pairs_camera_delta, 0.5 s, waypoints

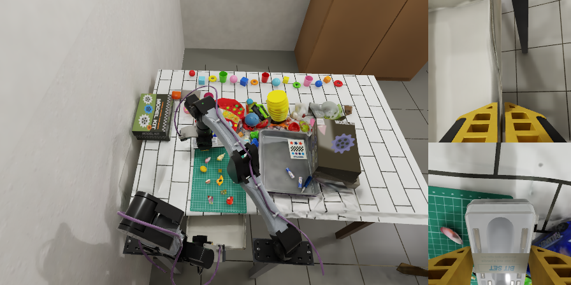R -46 -1 1066, -5 52 86, -12 -85 51, 46. L -13 410 949, 52 29 81, -4 95 -31, 2. Camera 946, 1 -55 -83

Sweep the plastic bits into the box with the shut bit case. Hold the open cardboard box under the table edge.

R: position x=+4 y=+21 z=+17 rotation rx=-1.7 ry=+1.1 rz=-0.5 grip=-46 | L: rotation rx=+0.4 ry=+0.0 rz=+0.2 grip=-1
